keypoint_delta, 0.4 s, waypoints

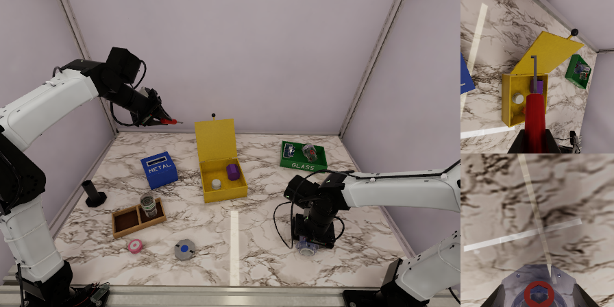R 241 613 318, 0 100 0, 97 0 -25, 61. L -192 361 584, 52 74 43, 73 -65 22, 18. Camera 643, 1 65 76, 100 -2 0

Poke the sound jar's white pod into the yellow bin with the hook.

R500472499540501490460501510 L500500499486511497512488504
